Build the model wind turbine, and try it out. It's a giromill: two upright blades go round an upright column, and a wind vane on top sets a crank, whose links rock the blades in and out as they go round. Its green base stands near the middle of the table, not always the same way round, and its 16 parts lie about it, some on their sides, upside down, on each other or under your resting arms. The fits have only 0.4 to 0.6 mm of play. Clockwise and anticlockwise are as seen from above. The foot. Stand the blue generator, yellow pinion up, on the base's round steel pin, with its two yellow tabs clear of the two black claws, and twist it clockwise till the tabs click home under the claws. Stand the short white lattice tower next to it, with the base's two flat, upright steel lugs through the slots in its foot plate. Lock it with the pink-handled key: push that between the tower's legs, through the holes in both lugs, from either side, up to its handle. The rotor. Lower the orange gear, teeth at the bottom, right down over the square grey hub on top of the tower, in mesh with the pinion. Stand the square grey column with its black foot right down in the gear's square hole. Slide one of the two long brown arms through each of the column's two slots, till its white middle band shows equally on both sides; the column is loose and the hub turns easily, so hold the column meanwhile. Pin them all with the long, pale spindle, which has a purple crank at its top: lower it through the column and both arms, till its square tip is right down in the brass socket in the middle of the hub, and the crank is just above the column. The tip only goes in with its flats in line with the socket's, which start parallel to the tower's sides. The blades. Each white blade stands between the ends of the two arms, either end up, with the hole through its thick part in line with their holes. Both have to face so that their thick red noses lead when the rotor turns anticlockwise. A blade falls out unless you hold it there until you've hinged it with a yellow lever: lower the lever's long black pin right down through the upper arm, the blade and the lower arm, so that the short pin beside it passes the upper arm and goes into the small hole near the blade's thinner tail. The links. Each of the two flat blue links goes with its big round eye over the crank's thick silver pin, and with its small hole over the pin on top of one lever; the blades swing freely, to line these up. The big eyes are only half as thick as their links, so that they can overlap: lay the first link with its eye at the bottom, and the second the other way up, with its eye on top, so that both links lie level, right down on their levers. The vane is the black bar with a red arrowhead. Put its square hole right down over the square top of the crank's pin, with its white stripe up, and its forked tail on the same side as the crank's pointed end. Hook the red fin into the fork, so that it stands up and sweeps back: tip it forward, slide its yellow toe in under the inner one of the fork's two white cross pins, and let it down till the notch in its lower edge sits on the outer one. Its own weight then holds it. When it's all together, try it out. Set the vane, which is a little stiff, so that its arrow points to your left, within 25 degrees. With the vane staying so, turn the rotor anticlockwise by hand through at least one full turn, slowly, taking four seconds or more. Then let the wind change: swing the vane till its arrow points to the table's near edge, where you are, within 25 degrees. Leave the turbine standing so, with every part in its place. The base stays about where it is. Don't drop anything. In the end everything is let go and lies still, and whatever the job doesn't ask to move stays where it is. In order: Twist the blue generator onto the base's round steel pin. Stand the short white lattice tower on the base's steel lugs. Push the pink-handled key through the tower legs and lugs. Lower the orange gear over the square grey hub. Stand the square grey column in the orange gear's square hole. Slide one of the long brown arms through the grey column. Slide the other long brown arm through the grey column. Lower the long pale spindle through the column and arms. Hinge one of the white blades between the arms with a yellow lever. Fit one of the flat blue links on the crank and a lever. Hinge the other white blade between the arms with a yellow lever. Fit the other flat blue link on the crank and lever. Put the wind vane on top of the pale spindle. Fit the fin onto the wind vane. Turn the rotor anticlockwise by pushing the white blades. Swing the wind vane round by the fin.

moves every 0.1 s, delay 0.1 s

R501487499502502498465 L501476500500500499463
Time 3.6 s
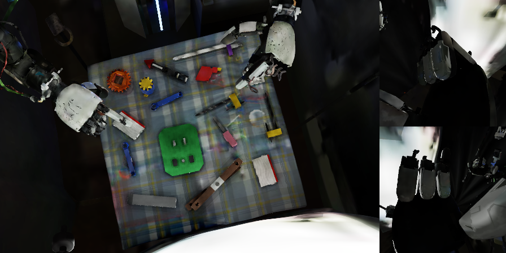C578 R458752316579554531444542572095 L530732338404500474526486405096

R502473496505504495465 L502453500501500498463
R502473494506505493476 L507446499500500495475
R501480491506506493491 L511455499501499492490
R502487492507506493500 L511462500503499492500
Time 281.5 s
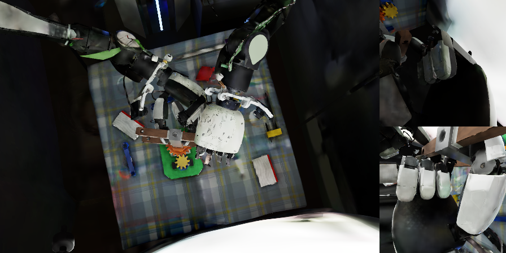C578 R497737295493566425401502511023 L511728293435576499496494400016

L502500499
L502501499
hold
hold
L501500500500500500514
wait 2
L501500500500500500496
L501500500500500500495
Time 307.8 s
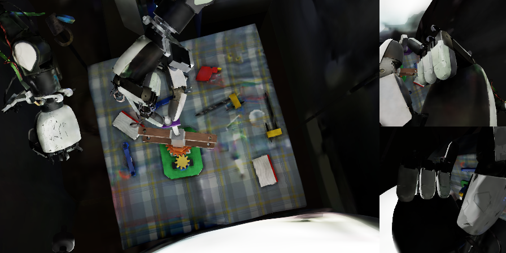C578 R422743298497600508462492592036 L493685294529570435409500459009

L500505500
L500504500
L500504500
L500504501
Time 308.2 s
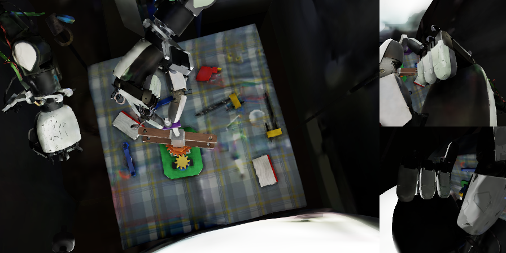C578 R422743298497600508462492592036 L493687294530570435409501459009

L500505501
L500505500
L500504500
L501504500
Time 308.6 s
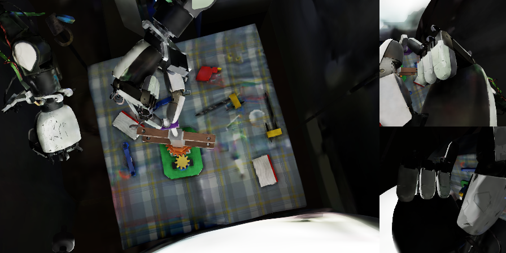C578 R422743298497600508462492592036 L492689294529570435409501459009

L501504500
L501505500
L501505500
L501502500
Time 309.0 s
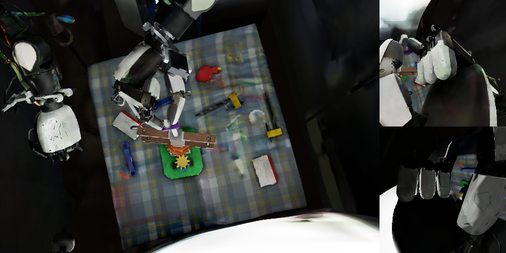C578 R422743298497600508462492592036 L492691294529570435409501459009

hold
hold
hold
L501502501
L501505501
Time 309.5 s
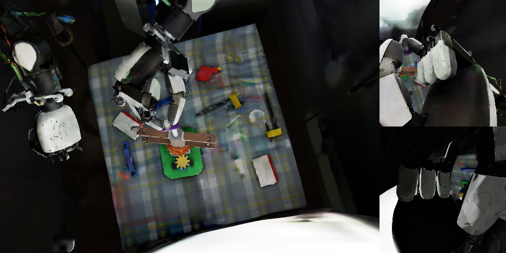C578 R422743298497600508462492592036 L492691294529570435409500459009

L501507500
L501507500
L501506500500501500495
L501506501
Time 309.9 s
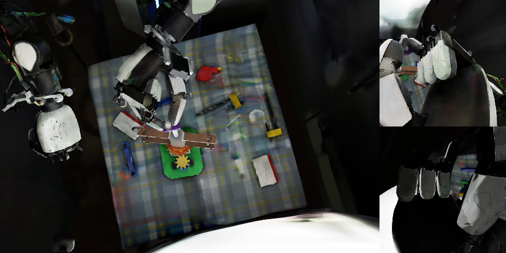C578 R422743298497600508462492592036 L493694294529570435408500460009

L501507501
L501508500
L501506500
L501506500
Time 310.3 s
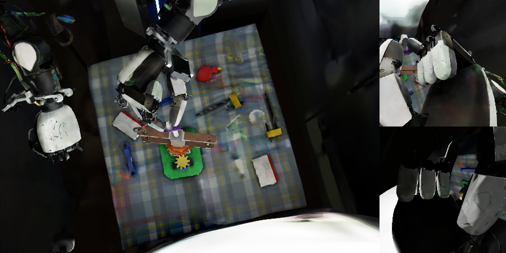C578 R422743298497600508462492592036 L493697294529571435408500460009

L500506500
L500505500
L500505500
L500506500
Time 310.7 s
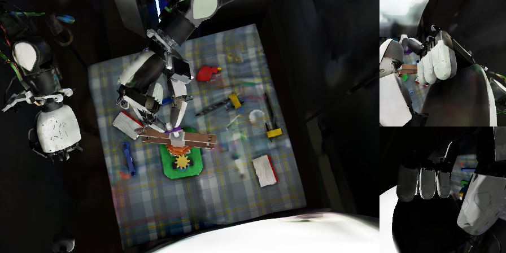C578 R422743298497600508462492592036 L493698294528570435408500460009

L500506500
L500506500
L500506500
L500505500
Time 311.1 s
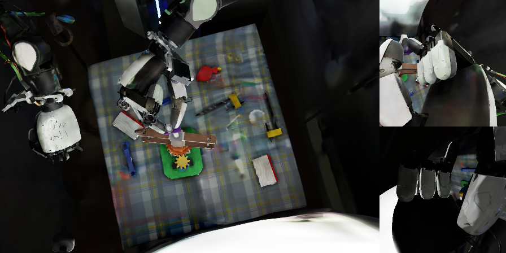C578 R422743298497600508462492592036 L493701294528570435408500460009

L500506500
L500506500
L501506501
L501505500
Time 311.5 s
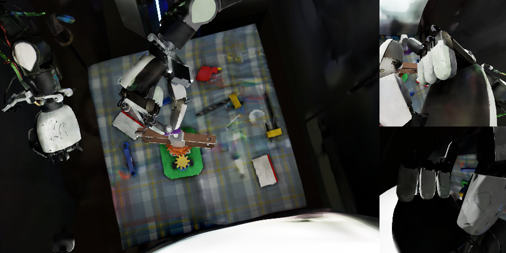C578 R422743298497600508462492592036 L493703294528571435408500460009

L500506500
L500506500
L500506500
L500506500
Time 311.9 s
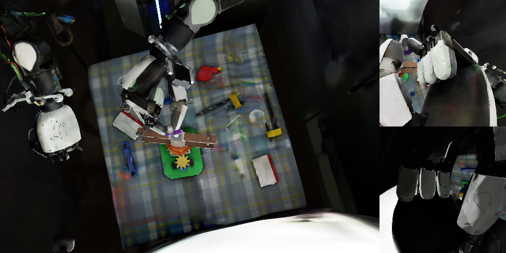C578 R422743298497600508462492592036 L493706294528571435408500460009

L500505500
L500502500
hold
hold
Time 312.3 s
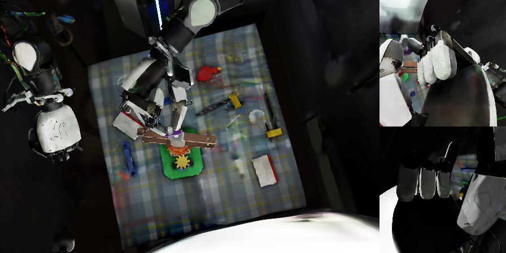C578 R422743298497600508462492592036 L493707294528571435408500460009

hold
L500502500
L501505500499501500495
L501506500
L501507501
L500505501
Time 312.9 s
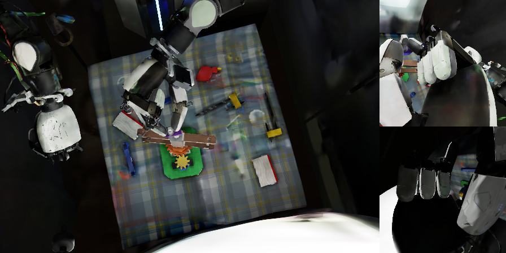C578 R422743298497600508462492592036 L493709294528570434408500461009

L500506501499501499495
L501506500
L501506500500501500495
L501506500
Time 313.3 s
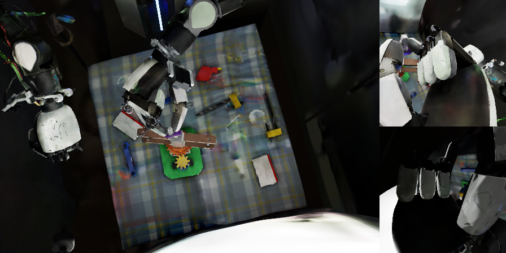C578 R422743298497600508462492592036 L493711294527570434407500462009

L501508500
L501505500
L500505499
L500506499
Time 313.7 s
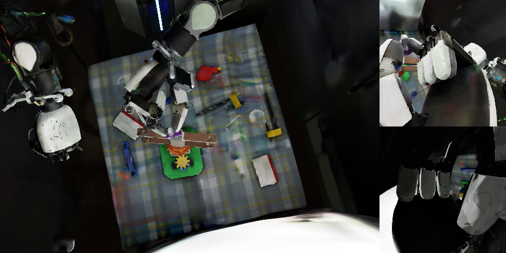C578 R422743298497600508462492592036 L493713295527570434407500462009

L500504500
L500505500
L500506500
L500505500
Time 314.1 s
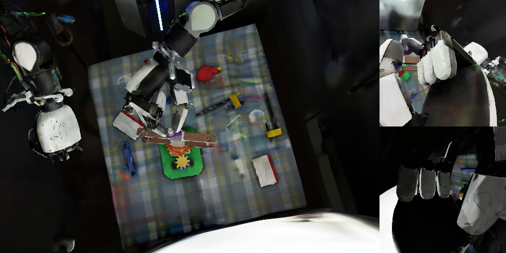C578 R422743298497600508462492592036 L493715295527570433407500462009

L500505499
L500506499
L501505499
L501505499
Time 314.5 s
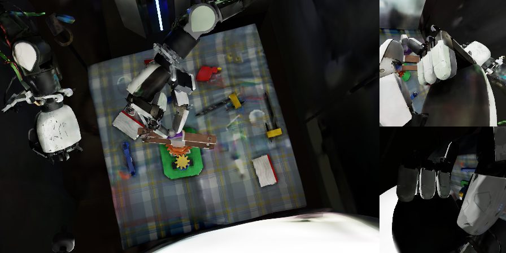C578 R422743298497600508462492592036 L494718295527570434407500462009

L500506499
L501505499
L500505499
L500506499
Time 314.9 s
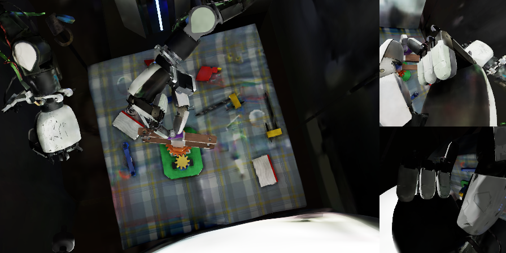C578 R422743298497600508462492592036 L494719295527570434408499462009

L500505499
L500505500
L500506500
L500504499
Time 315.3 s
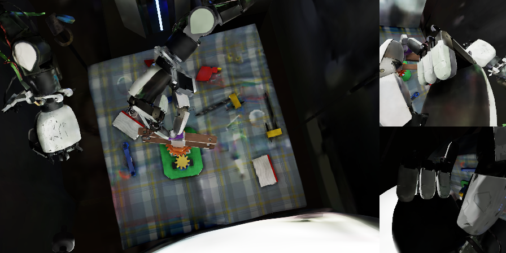C578 R422743298497600508462492592036 L494722295527570434408499462009

L500505499
L500507499
L500505499
L500504499
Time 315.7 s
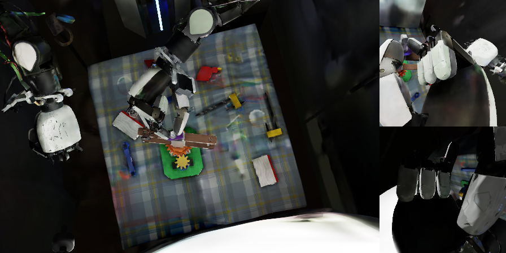C578 R422743298497600508462492592036 L494722294527569433407499462009

L501504499
L501504500
L501504500
L501504500
